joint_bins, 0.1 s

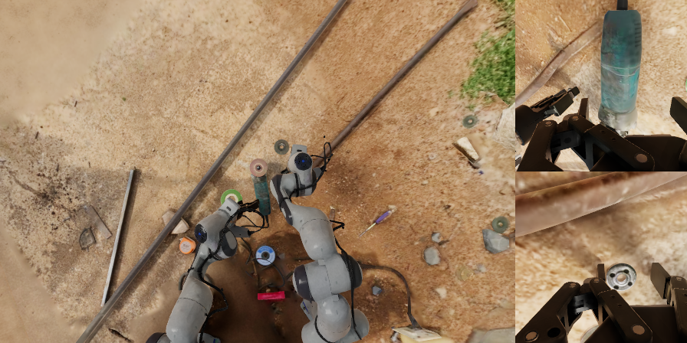R joints -6 39 -7 -103 9 142 -33, 637 -438 10, 1 1 -100, -23 97 1, 53. L joints -20 35 -20 -103 -42 157 13, 565 -190 119, 8 -60 -79, 24 78 -57, 88. Camera 609 -252 1548, 5 -2 -100, -39 -92 0

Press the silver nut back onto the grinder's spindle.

128 128 128 128 128 128 128 153 126 129 130 129 129 128 128 255
